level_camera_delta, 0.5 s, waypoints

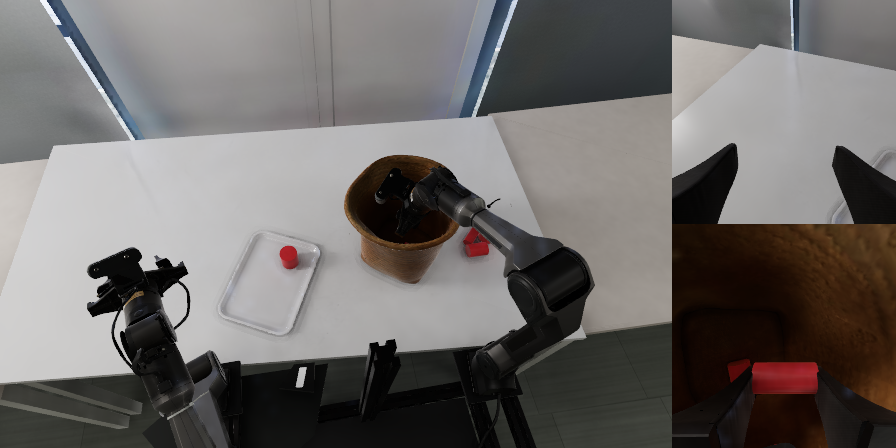R 159 809 541, -5 91 40, 53 -32 79, 48. L -393 692 330, -49 50 72, 85 10 51, 79. Camera 972, -2 85 53, 100 2 0

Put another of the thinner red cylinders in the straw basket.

R492575511497501495456 L500500500500500500501
